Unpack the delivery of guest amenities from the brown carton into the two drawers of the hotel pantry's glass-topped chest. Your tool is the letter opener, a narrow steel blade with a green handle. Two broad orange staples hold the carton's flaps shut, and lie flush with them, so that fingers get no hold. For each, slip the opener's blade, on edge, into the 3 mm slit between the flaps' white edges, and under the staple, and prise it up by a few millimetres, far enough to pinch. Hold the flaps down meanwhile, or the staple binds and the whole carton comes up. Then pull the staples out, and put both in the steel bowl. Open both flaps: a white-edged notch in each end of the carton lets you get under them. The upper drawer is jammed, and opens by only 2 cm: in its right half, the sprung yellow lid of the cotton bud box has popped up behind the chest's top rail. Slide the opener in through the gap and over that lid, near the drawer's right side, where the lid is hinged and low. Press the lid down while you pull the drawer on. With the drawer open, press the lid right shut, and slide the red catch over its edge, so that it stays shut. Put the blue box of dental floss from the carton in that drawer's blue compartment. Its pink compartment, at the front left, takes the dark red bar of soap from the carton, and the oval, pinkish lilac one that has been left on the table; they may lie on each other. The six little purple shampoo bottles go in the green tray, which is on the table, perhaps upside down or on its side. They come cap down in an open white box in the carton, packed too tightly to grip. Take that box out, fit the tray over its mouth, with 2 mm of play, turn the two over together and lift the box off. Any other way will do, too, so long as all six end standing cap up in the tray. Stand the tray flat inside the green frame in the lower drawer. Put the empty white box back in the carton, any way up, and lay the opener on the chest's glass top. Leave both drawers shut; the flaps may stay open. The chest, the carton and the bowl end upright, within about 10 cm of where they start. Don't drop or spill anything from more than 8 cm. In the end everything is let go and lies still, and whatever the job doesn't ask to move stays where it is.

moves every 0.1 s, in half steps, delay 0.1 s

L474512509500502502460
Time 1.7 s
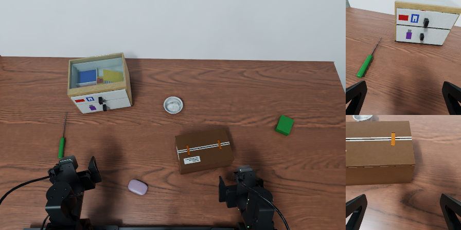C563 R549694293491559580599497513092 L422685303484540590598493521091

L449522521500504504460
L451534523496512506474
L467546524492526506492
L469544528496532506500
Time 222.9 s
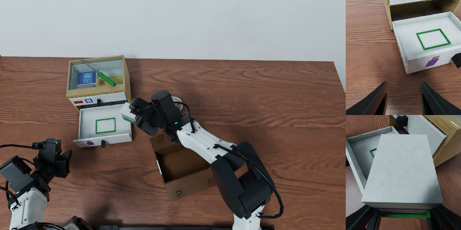C563 R465688345430561537539489592052 L404695315511560580599500486039

R415474485504458506490
R411474483504456506490
R407474481504452506490
R413472483506458508490
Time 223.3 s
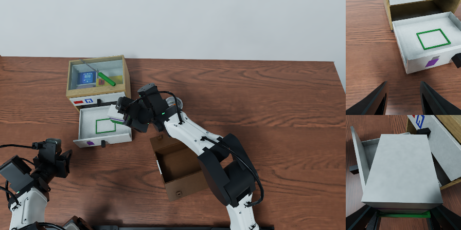C563 R455688345426563525524490597052 L404695315511560580599500486039

R411480481504454508490
R409484479502452506490
R419484484504458508490
R439510487505466510490
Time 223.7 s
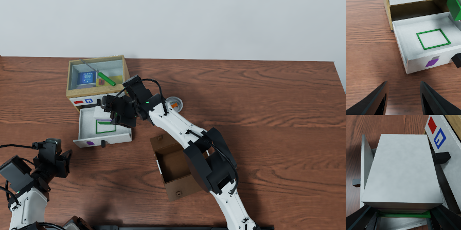C563 R441689346424564508503491600052 L404695315511560580599500486039

R456530494505474510490
R470524494502480508490
R480532495500486508490
R486524499501488510490
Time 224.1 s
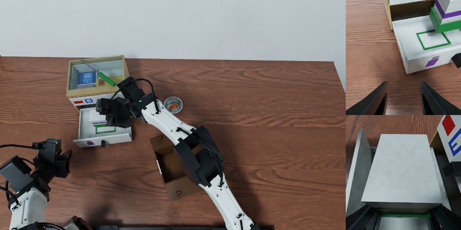C563 R436696347423564502493489599052 L404695315511560580599500486039

R486512501501490510490
R488516499498490508490
R490512505500492508490
R490504507501492510490
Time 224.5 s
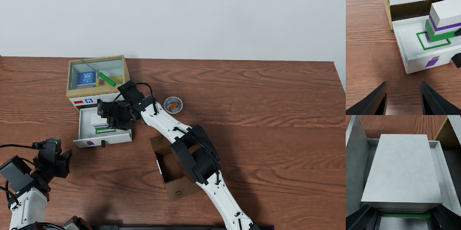C563 R435703347423564500491490599052 L404695315511560580599500486039

R492498508501492510490
R490488505501494510490
R490488501501494510490
R488490499501494510490
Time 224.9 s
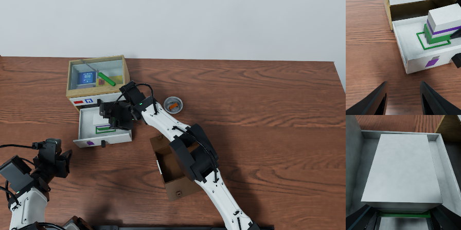C563 R435706349423564500491489599052 L404695315511560580599500486039

R488496499501492510490
R490504497498492508490
R490500497498494508490
R490490499500494508490
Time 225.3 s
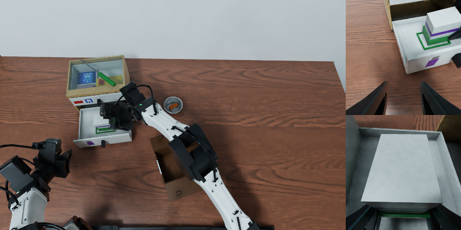C563 R435708349423564500491489599052 L404695315511560580599500486039

R492486498500494508490
R492486496500494508490
R492486496500494508490
R492486496500494508490
R494488496498496506490
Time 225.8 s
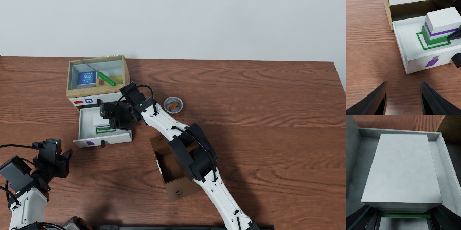C563 R434708349422563499490489599052 L404695315511560580599500486039

R496490498498496506490
R496492500
R498494500
hold
